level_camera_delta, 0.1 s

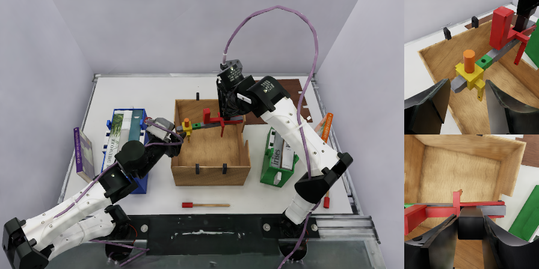R 89 641 480, -14 75 65, 98 1 20, 26. L -77 666 413, 55 3 83, 83 2 -55, 46. Camera 944, 0 86 51, 100 0 0

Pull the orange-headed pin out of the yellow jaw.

R501500499500500500474 L504498504500500500501
